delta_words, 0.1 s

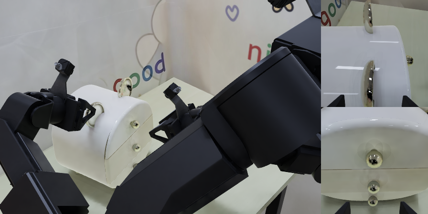R -4 609 779, -75 47 46, 51 -1 86, 43. L -176 532 756, 47 49 74, 85 -1 -53, 49. Camera 814, 0 57 82, 100 0 0

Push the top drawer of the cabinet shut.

R right 5 near 4 ccw 1 open 1 L left 4 up 9 near 5 tipleft 1 open 1
